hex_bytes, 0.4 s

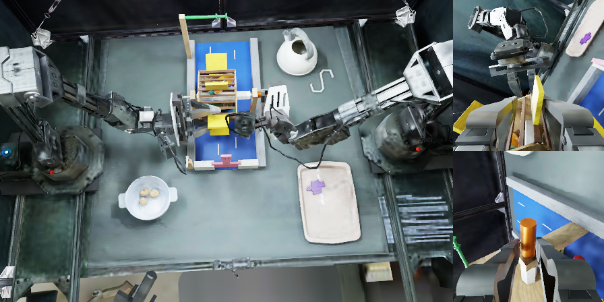R 92 844 436, -30 56 78, 2 82 -58, 16. L -33 814 363, 100 0 3, 1 91 -41, 29. Camera 970, -1 95 32, 100 1 0

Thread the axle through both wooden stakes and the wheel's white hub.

80780C7E8800800800CDB84680B7677FD80F7FB893
